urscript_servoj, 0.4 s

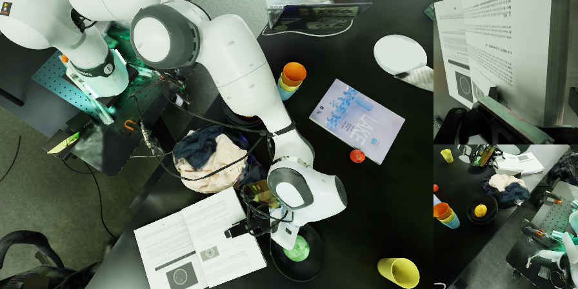R joints 21 77 -42 -63 4 106 33, 640 -185 58, -39 -58 -71, 44 57 -70, 82. Camera 577 -191 835, -16 25 -95, 84 54 0
servoj([0.3697, 1.3404, -0.7290, -1.0928, 0.0653, 1.8459, 0.5693])
rq_move(19)

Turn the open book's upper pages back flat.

servoj([0.3685, 1.3463, -0.7286, -1.0774, 0.0624, 1.8398, 0.5702])
rq_move(20)
